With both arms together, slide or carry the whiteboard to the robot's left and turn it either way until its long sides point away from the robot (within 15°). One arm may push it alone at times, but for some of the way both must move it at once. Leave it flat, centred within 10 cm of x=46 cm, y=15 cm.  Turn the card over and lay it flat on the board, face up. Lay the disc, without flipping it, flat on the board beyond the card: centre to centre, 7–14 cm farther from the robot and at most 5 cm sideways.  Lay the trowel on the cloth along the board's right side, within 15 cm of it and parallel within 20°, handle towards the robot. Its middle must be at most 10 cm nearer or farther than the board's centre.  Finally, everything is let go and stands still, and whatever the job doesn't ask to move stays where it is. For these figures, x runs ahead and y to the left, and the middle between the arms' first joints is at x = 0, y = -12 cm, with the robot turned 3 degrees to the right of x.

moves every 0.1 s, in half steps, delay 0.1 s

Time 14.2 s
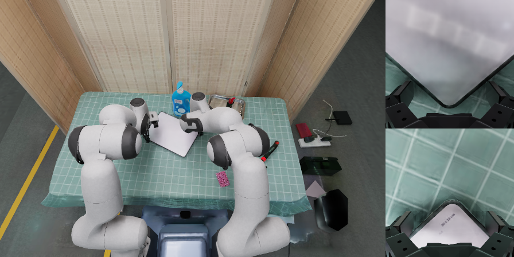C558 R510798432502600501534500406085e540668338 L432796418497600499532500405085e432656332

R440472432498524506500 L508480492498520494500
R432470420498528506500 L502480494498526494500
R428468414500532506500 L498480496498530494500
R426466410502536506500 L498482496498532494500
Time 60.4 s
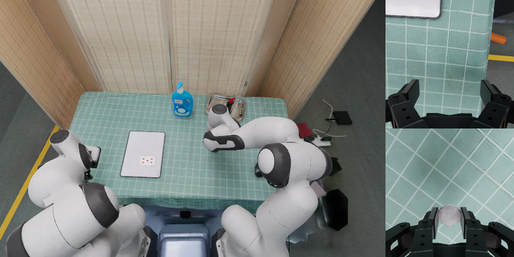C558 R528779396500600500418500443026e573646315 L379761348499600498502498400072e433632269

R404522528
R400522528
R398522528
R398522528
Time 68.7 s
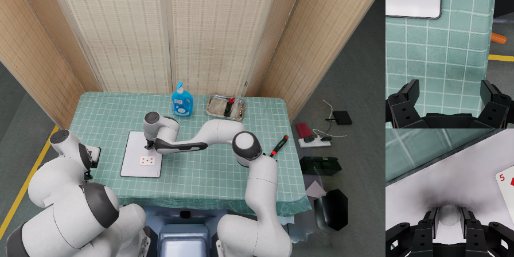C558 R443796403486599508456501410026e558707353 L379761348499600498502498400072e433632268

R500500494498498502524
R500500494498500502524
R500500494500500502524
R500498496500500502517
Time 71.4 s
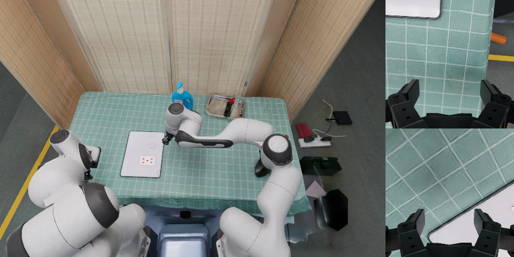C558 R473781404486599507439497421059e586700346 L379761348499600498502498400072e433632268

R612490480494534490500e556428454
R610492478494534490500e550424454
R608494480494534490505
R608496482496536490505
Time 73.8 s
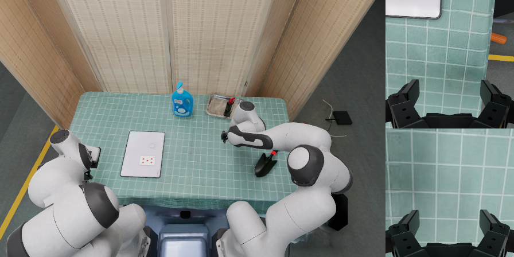C558 R561783402496600498400496503072e597655312 L379761348499600498502498400072e433632268

R612482498504536492500
R612482500504536494500e458462480
R612482504504538494500e456464486
R614480508504538494500
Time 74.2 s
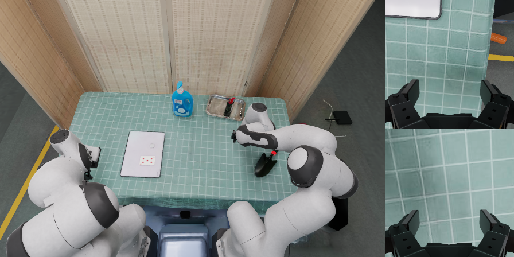C558 R576784401496600497402497518072e596653309 L379761348499600498502498400072e433632268

R612474512506536492500
R610472514506536494500
R610474514506536494500e470480498
R612476512506538494500e470482500
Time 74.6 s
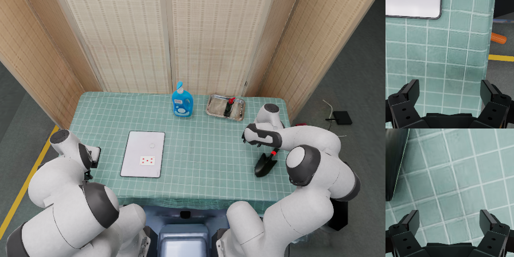C558 R592785401497600497406498534072e595652309 L379761348499600498502498400072e433632268

R614476512506538494500
R612472516506536494500
R610470516506536494500
R608472516506536494500e488496506
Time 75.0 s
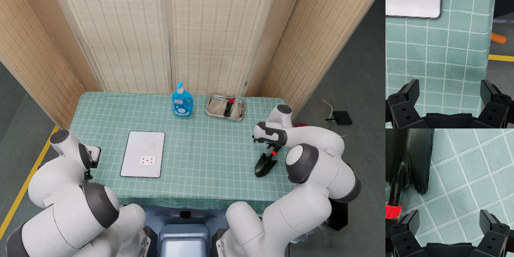C558 R606785400497600497411499547072e596652309 L379761348499600498502498400072e433632268

R580474516504530496500e482494508
R570482516504528496500
R562486520504524498500
R560488520504522498500
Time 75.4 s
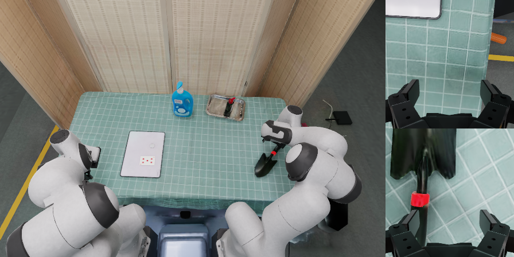C558 R618785400498600498418500557072e596654310 L379761348499600498502498400072e433632268

R550488518504518498500
R544492518504518498500
R538494518504516498500
R536492518504516498500
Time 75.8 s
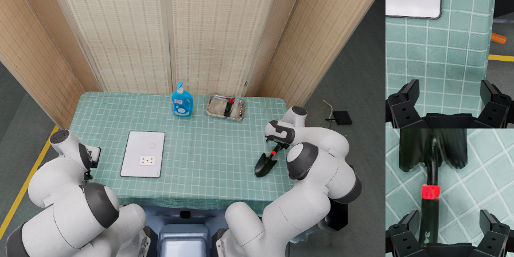C558 R622787400498600498420500560072e598655310 L379761348499600498502498400072e433632268

R536492518504514498500
R536490518504514496500
R534490518504514496500
R534492518504512496500
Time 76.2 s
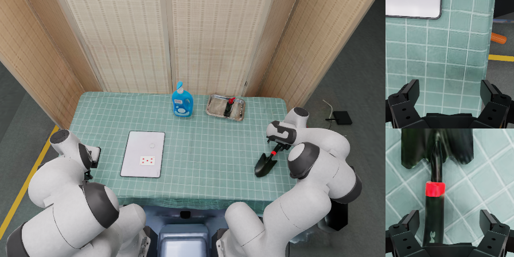C558 R625789400497600498421499562072e600657311 L379761348499600498502498400072e433632268

R532492518504512496500
R528488520504510496500
R526484520504510494500
R524480520504510494500
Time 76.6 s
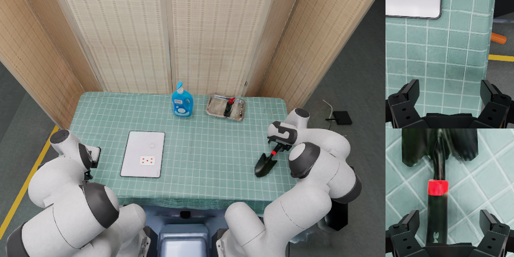C558 R626791400496600497422499563072e601658312 L379761348499600498502498400072e433632268

R524478518504510494500
R524476516504510494500
R524476516504510494500
R524476516504510494500
R522476514504510494500
R522478514504510494500
R522478514504510494500
R522478514504510494500
R522478514504510494500
R522478514504510494500
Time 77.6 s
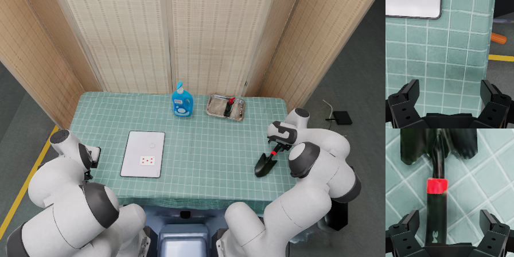C558 R627791401497600498423499564072e601659312 L379761348499600498502498400072e433632268

R520478514504508494500
R512482510504504496500
R506486504
R502488500
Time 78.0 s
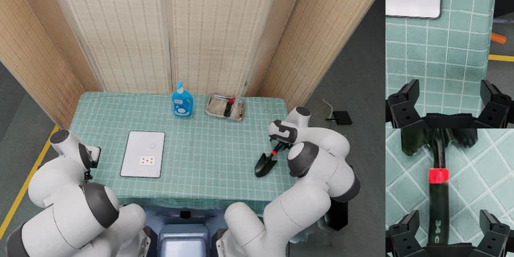C558 R629790403499600499424500566072e600659313 L379761348499600498502498400072e433632268

R502490498
R502490498
R502490498
R500490498
R500490498
R498492496
R496494496
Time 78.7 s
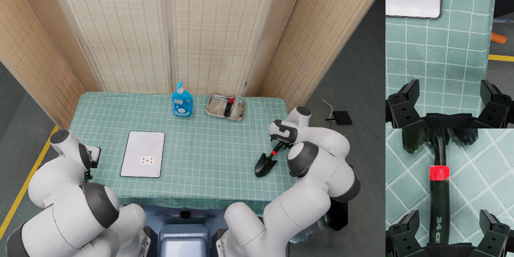C558 R630789403499600499425500566072e600658313 L379761348499600498502498400072e433632268

R496496496
R496498496
R496498494
R496498496
R496498496
R494496496
R494496496
R494496496
R496500490
R496502484500502500500
R496510472502504500500
R494516462502504498500
R494524462
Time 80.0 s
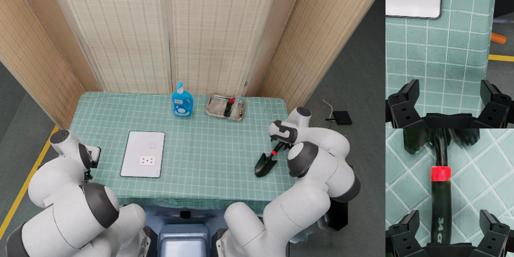C558 R630790402500600500425500566072e600658312 L379761348499600498502498400072e433632268

R494530466
R494528476
R496526486
R496520492
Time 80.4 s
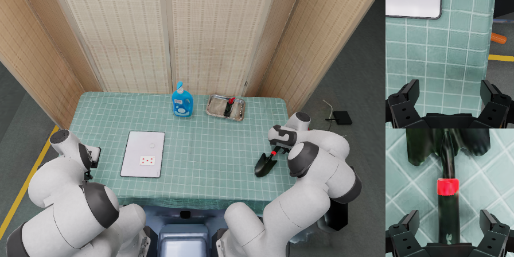C558 R629793398499600500426499568072e600658312 L379761348499600498502498400072e433632268

R498518498
R498516500
R500514500
R500514500500500498460
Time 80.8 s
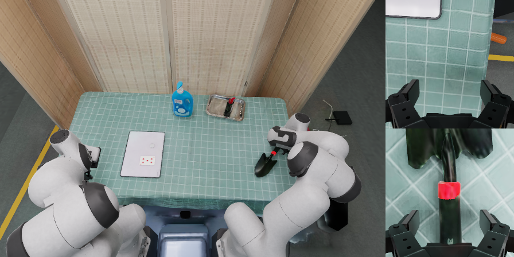C558 R629794398500600500426500568072e600658312 L379761348499600498502498400072e433632268

R500514500500500498460
R498512500500500498460
R498512500500498498460
R498512500500498498460
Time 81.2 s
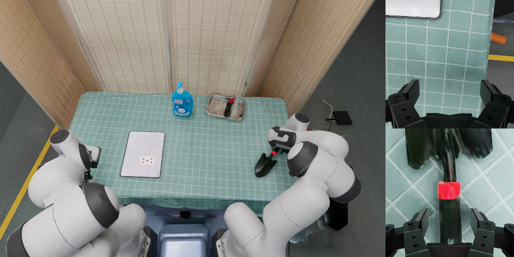C558 R629794398500600500427500568046e600658312 L379761348499600498502498400072e433632268

R500512500500498498460
R500512498500498500468
R500512498500498500473
R500512498500498500473
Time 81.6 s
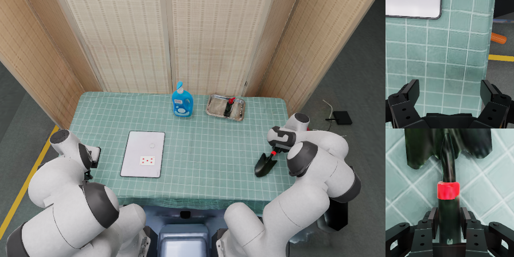C558 R629794398500600500427500568027e600658312 L379761348499600498502498400072e433632268

R500512498500498500473
R500512498
R500512498
R500512498
R500512498
R500496498
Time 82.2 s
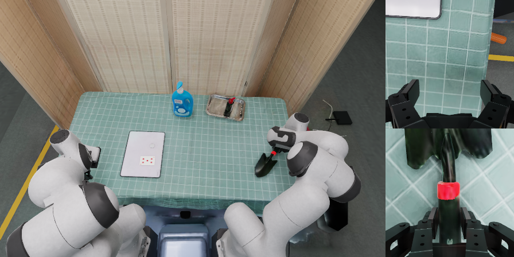C558 R629794398501600500426501568027e600658312 L379761348499600498502498400072e433632268

R500482498
R500448498
R500414498
R498400498
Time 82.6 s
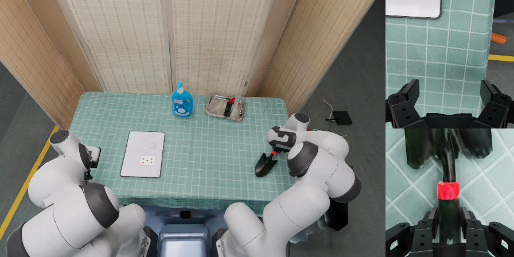C558 R630793398500600501427500568027e599657311 L379761348499600498502498400072e433632268

R496396494
R492418492
R488442488
R486464486
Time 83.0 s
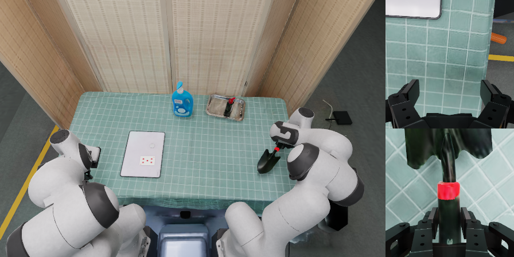C558 R631783399502600501427501568027e597653308 L379761348499600498502498400072e433632268

R486474486
R488476488
R490474490
R490472492
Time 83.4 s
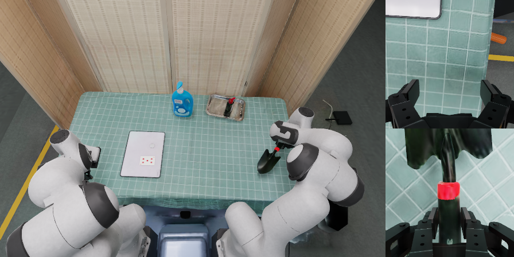C558 R630783398502600501427501568027e597653308 L379761348499600498502498400072e433632268

R490472492
R490472492
R492474492
R494480494
